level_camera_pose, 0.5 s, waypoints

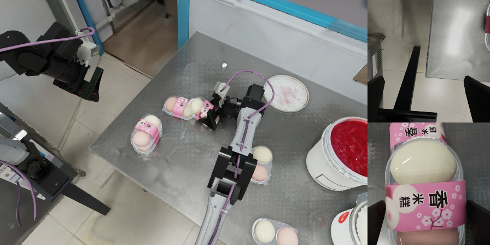R 87 770 487, -83 32 45, 48 1 88, 87. L -314 604 453, 22 89 40, 88 -1 -47, 87. Camera 823, 0 87 49, 100 0 0
R522693372417532545548501588087 L421651363522589540588499453087

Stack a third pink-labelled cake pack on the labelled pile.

R522691372417532545548499588087 L414649365523590537586499449087
